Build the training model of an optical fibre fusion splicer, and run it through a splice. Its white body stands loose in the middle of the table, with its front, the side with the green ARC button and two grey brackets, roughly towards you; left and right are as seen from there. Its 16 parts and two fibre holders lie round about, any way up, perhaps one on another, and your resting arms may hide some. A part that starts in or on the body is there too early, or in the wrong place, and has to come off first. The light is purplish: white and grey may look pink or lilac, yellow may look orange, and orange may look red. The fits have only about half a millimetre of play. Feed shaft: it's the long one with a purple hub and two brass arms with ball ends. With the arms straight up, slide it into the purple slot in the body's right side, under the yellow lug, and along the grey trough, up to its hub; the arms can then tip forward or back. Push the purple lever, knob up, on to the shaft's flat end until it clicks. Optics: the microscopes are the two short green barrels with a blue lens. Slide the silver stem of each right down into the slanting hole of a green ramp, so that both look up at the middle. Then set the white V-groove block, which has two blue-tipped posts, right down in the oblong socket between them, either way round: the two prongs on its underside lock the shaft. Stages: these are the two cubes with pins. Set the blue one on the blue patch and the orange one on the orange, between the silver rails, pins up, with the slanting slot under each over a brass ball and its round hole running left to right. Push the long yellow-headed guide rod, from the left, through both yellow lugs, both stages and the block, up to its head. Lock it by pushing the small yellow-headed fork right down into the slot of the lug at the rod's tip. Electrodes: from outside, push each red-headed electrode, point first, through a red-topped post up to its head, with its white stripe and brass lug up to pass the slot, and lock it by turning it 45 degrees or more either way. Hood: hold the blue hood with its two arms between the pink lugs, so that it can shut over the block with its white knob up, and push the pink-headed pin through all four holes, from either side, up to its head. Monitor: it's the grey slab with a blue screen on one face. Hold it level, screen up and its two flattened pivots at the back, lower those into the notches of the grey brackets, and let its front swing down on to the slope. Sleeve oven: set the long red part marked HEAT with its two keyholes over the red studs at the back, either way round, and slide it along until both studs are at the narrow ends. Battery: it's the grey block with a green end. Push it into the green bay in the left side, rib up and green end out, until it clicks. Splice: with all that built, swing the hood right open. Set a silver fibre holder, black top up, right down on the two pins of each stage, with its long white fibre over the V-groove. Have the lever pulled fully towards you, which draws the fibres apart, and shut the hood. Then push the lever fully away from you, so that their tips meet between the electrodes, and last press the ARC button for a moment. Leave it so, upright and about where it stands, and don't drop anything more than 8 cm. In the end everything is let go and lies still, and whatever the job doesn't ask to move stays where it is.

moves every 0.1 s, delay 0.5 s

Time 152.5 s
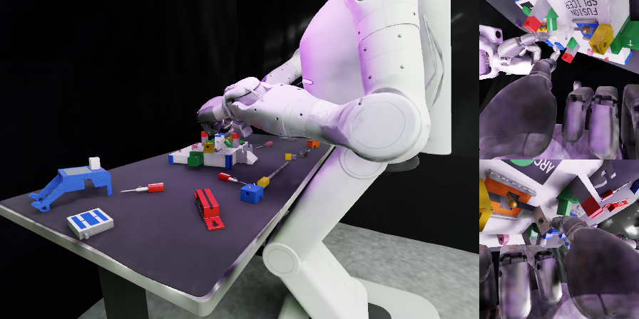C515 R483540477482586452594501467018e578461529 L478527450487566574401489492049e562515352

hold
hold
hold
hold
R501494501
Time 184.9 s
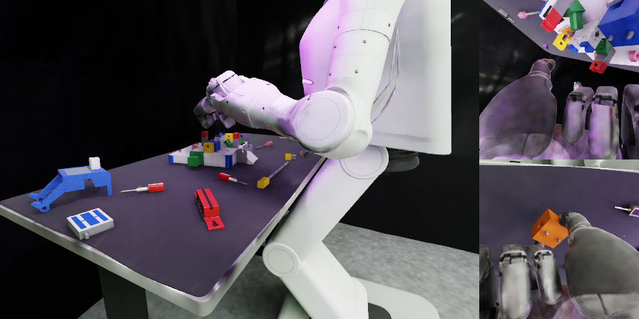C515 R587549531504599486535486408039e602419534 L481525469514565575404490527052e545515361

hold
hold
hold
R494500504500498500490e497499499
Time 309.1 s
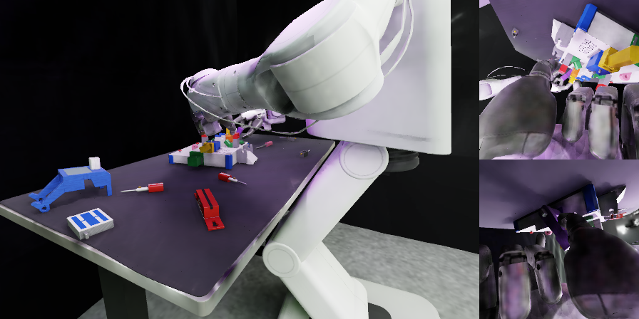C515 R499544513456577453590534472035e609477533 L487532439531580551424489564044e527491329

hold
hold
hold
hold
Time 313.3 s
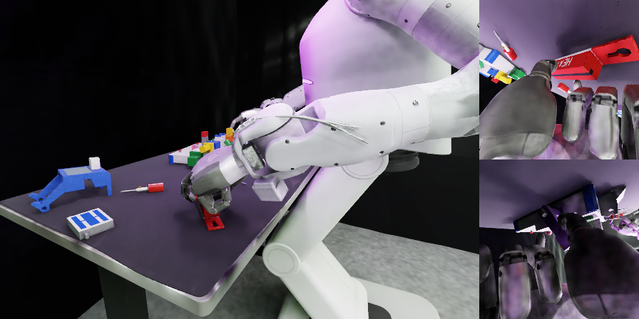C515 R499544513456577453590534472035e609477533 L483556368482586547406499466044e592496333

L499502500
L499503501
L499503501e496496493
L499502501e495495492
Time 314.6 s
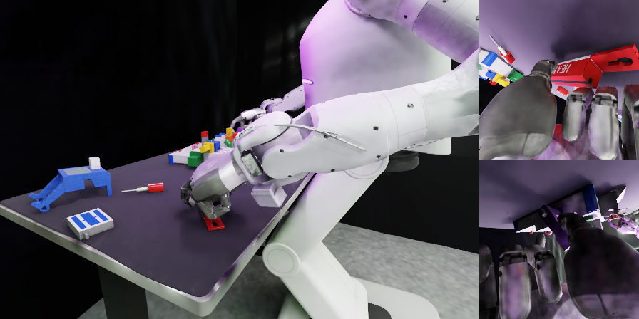C515 R499544513456577453590534472035e609477533 L483558369482586547406499467044e589495329

L501500500500500500492
L500494500
L500488500
L500492500
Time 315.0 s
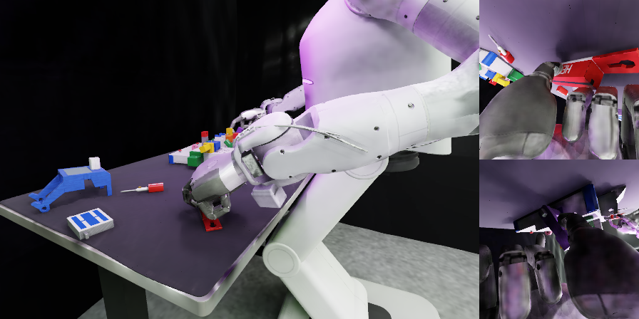C515 R499544513456577453590534472035e609477533 L483558369482586547406498466027e589494329

L500492500
L500488500
L500486500
L500487500
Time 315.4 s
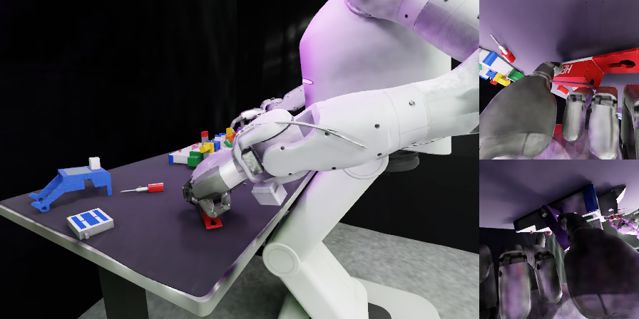C515 R499544513456577453590534472035e609477533 L483556369482586547406498467027e590494329

L500493500
hold
hold
hold
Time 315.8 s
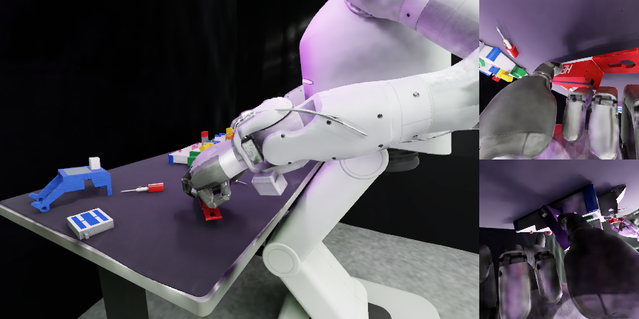C515 R499544513456577453590534472035e609477533 L483551369482586547406498467027e591493328

L499500503e499502501
L495502511502499500490e496508505
L489503522505499500490e491516511
L484502533508499500490e486523517
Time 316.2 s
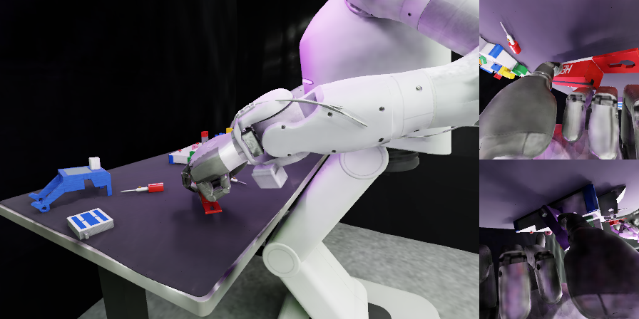C515 R499544513456577453590534472035e609477533 L483550369482586547406498467027e591493328

L479500544509498501490e481527522
L476497555510499501490e476529527
L472491566511501501490e470531532
L471484574511502501490e465529536
L472475580511504502490e462525539
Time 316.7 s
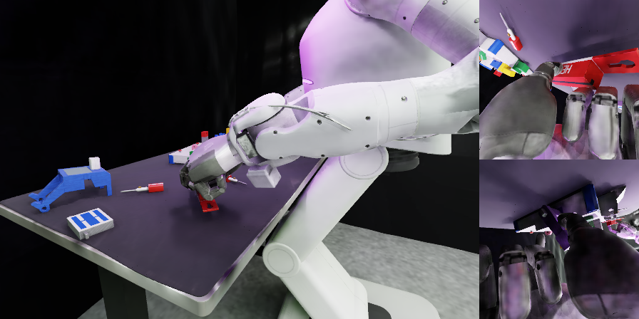C515 R499544513456577453590534472035e609477533 L479551378481583553406501465027e587499333

L474467583510506503490e459520541
L477459584509507504490e457515541
L482454581507507504490e458509541
L487451576506507505490e459504539
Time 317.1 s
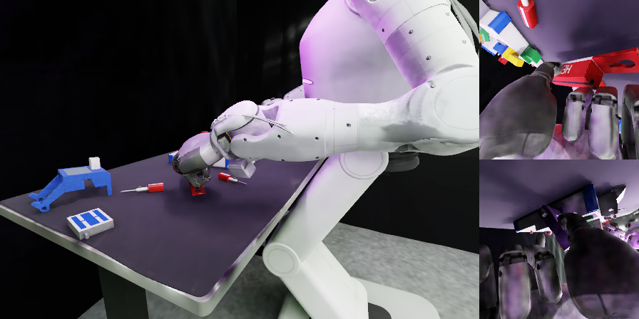C515 R499544513456577453590534472035e609477533 L468548406481573565406506466027e575510346

L491451567505507506490e463499535
L494454557503507506490e468496531
L497460545501506505490e473494525
L500470532501504504490e481495518
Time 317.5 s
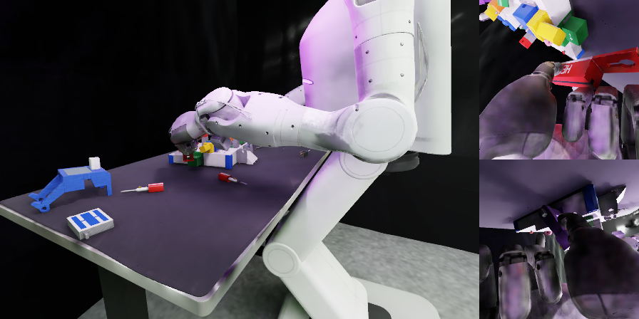C515 R499544513456577453590534472035e609477533 L458532442485564576403506476027e558517362

L500482518501502503490e490497510
L499493506e496499504
hold
hold
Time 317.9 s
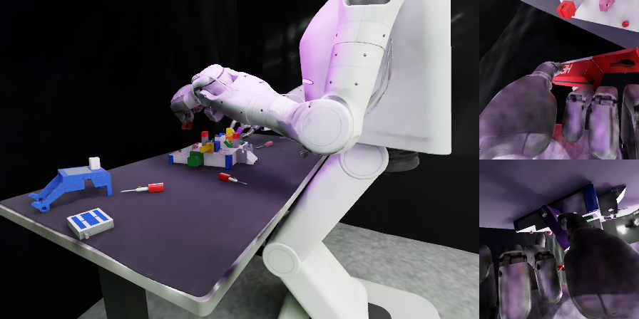C515 R499544513456577453590534472035e609477533 L456513467489559580401499487027e545517375

hold
hold
L501504504499501500490e497499501
L502514516496506500490e489496503
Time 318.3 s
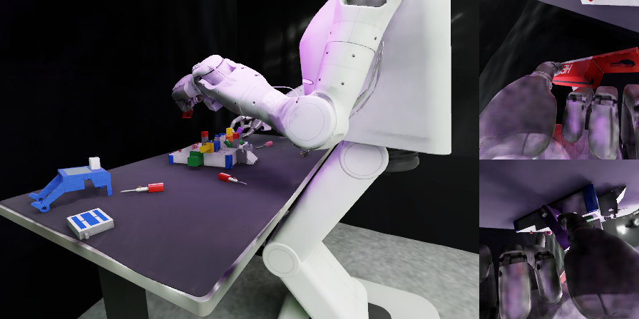C515 R499544513456577453590534472035e609477533 L456508471489558581401497489027e540515379

L503526527492511501490e479492506
L503537531488514501490e473489508
L501545528485515501490e469485508
L496548519483514501490e467482508
L491547507483512501490e469481507
L487542497485509501490e474482505
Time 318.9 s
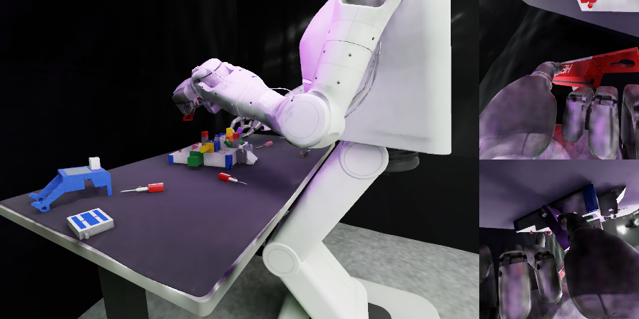C515 R499544513456577453590534472035e609477533 L456515478495563578400496497027e536513380

L486531492488506501490e480485504
L490517493492504501490e488491502
L496506496497501500490e495496501
hold
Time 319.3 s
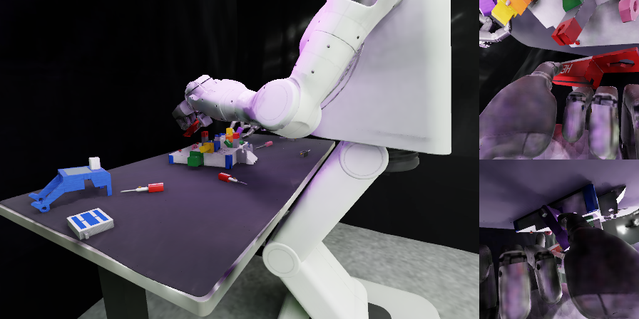C515 R499544513456577453590534472035e609477533 L455536486509580560402497519027e524507383

hold
hold
hold
L500501500
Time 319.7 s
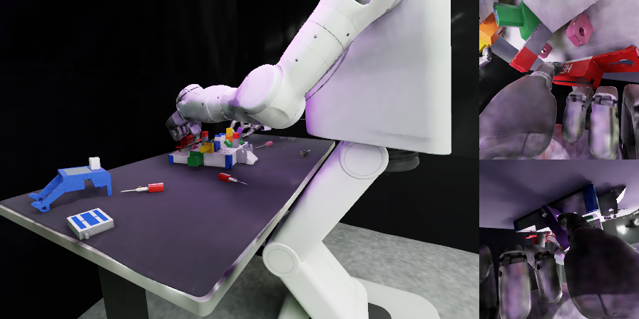C515 R499544513456577453590534472035e609477533 L451545483512587549403499525027e517503384

L500503500
L500504500500501501490
L501504501
L500504500e495496496
L500503500e494496495
L498501499
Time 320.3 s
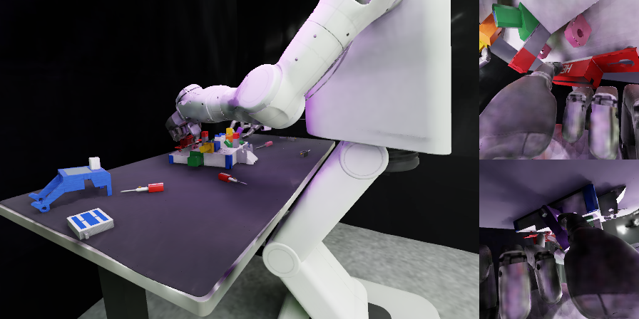C515 R499544513456577453590534472035e609477533 L451545483512587549403499524027e517503384

hold
hold
hold
L500502500
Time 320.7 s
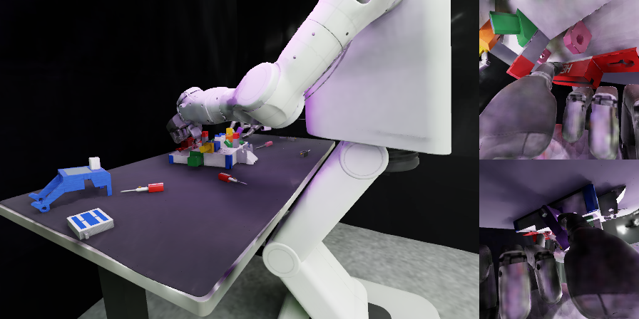C515 R499544513456577453590534472035e609477533 L452547483512587549403499526027e516502383

L500503500
L500503500
L500503500
L500503500
L500503500
L500504499
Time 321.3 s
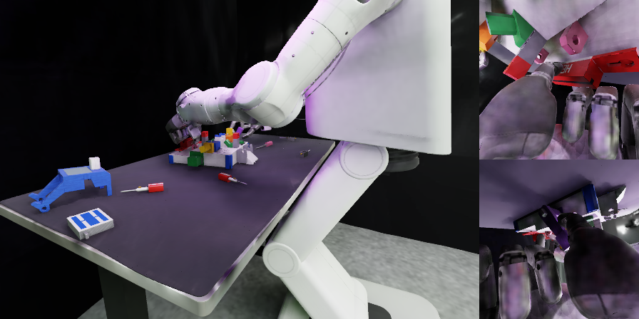C515 R499544513456577453590534472035e609477533 L451547483511587549403499525027e516502383

L500503499
hold
hold
hold
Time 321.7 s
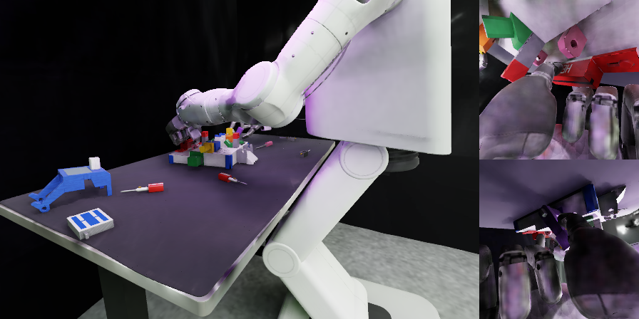C515 R499544513456577453590534472035e609477533 L451549483512586549403499525027e516502384

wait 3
L500500498
L500500497
L499501496
L499501497
L499500497
L499500496
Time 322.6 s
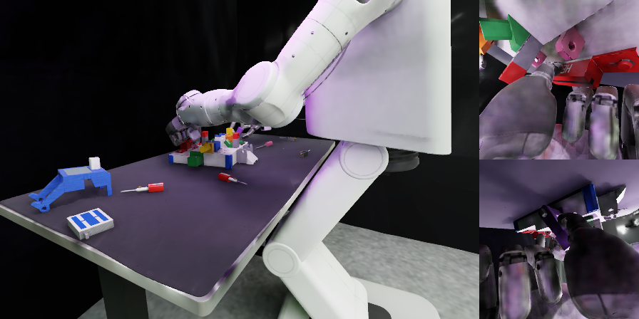C515 R499544513456577453590534472035e609477533 L451549483511586549403498526027e516502383

L499501495
L499501497
L499500497
L499500496
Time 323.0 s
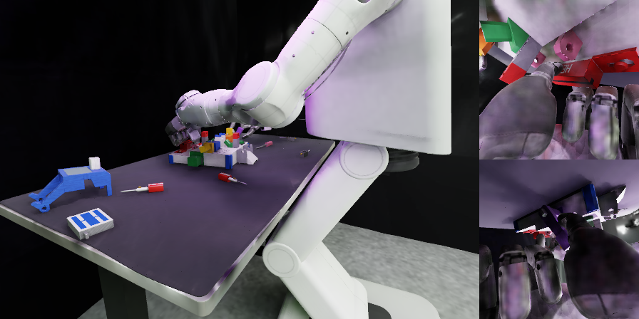C515 R499544513456577453590534472035e609477533 L451549482511586549403498526027e516502382

L499501496
L499501497
hold
hold
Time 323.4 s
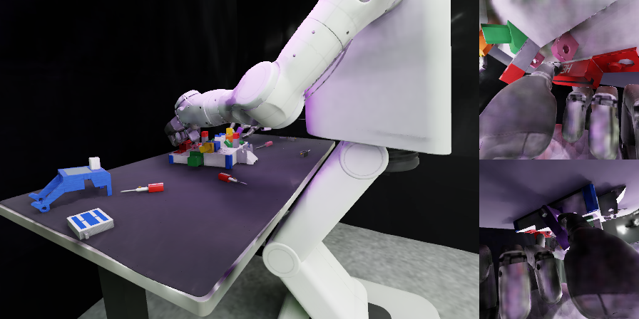C515 R499544513456577453590534472035e609477533 L451549481511586549403498526027e516502382

hold
hold
L500500499499499500521
L500500499499499500521
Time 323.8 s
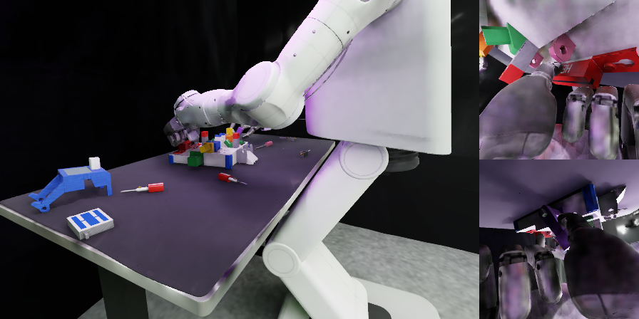C515 R499544513456577453590534472035e609477533 L450549480511586549403498526027e516502381

L500500500500500500513
hold
hold
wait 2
L499494499
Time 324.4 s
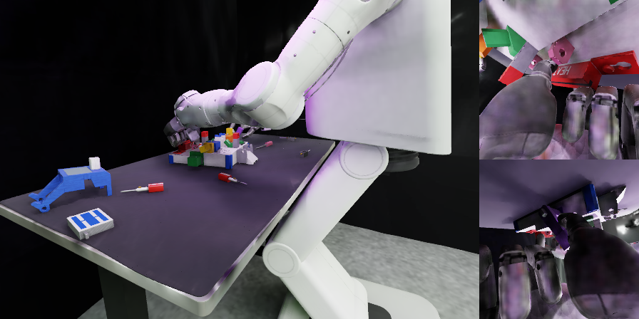C515 R499544513456577453590534472035e609477533 L451550479511587548403499525043e516502381

L499489497
L500488496
L500488496
L499487496
L499490497
L500496498
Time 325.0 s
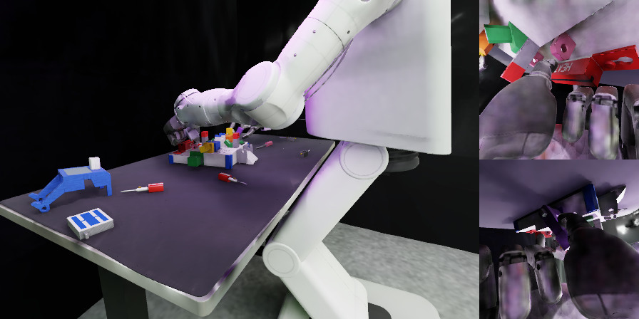C515 R499544513456577453590534472035e609477533 L450547479511587549403498525043e516502380

hold
hold
hold
hold
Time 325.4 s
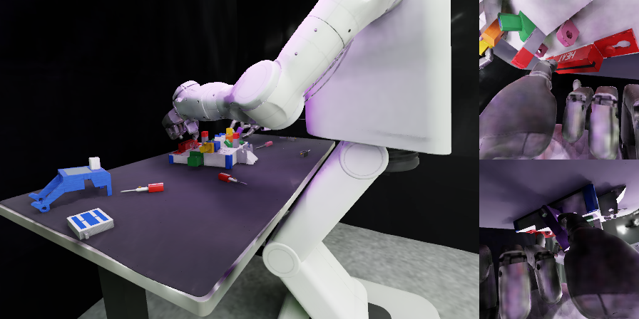C515 R499544513456577453590534472035e609477533 L450541478511587548403498525043e515502378

L500500501e499499500
L500497503500502502500e497497500
L500492506500504504500e494495499
L501489508500506505500e490491499
L501487509500508507500e487488497
L501486509499509509500e485485497
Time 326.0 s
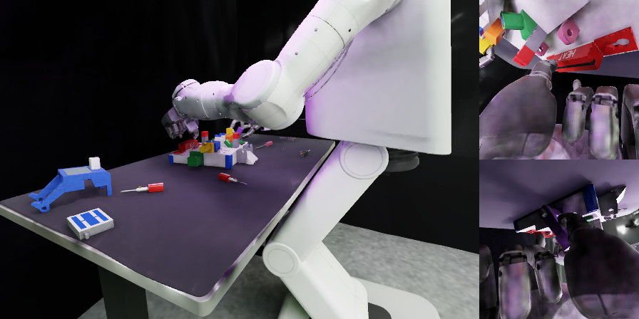C515 R499544513456577453590534472036e609477533 L450541477511587548403499525043e515501377

L501485509498511509500e484483496
L501486506498512510500e482480495
L500488502497512511500e482477493
L498491498496512511500e482475492
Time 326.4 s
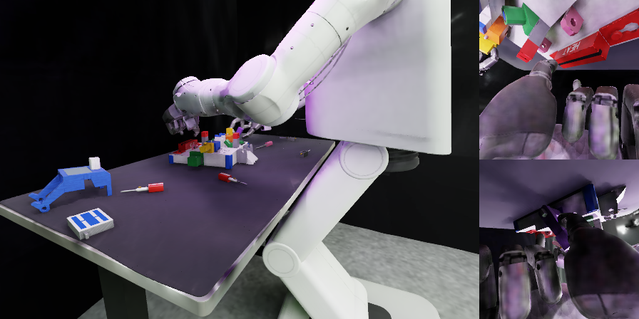C515 R499544513456577453590534472036e609477533 L450538481508588547406491533043e511498377

L496493493495512511500e482473491
L494496486494512510500e483471489
L492499480493511509500e485469487
L488501472492511509500e486468486
